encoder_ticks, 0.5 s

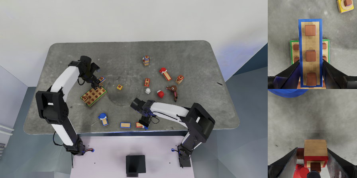R joints 53 96 54 -41 30 -101, 250 -115 32, 42 -22 -88, 46 89 1, 42. L joints -7 106 86 -58 8 36, 391 234 96, 16 -18 -97, -69 -73 3, 31. Camera -90 -9 918, 48 0 -88, 0 -100 0
2655,3144,2662,1583,2385,895,42,1969,3254,3027,1393,2139,2455,31

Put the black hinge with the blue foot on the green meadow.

2655,3162,2642,1612,2389,894,0,1970,3251,2981,1449,2131,2451,0
